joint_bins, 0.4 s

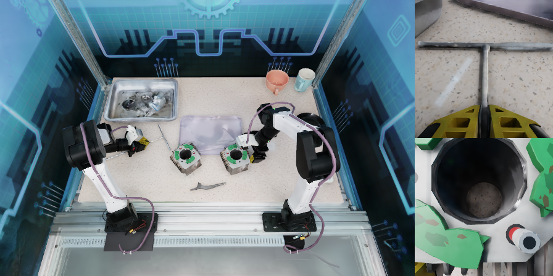R joints 12 104 68 -58 -29 -97, 277 -160 66, -17 47 -87, 95 32 -1, 72. L joints 23 119 57 -23 61 84, 359 296 12, 37 -79 -49, -91 -42 1, 7. Camera -169 2 960, 50 1 -86, 0 -100 -1

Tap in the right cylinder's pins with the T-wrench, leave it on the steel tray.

128 128 128 128 128 128 128 146 101 121 76 127 164 0
